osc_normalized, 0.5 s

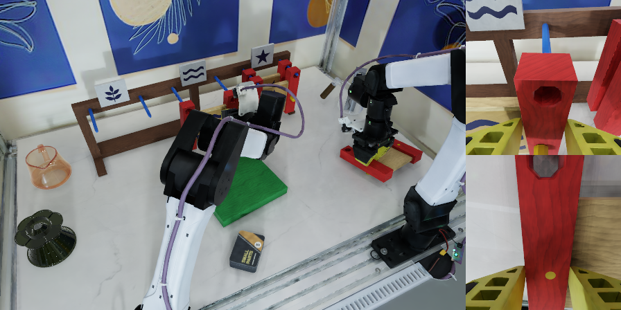R 220 -349 50, -19 -3 -98, 16 -99 0, 33. L 466 -46 140, 97 3 -26, 2 -100 -5, 33. Camera -200 257 693, 65 -29 -70, -41 -91 0

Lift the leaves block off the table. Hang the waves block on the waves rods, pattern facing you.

[0.000, 0.000, 0.000, 0.000, 0.000, 0.000, 1.00, 0.001, -0.002, 0.000, 0.000, 0.000, 0.000, 1.00]
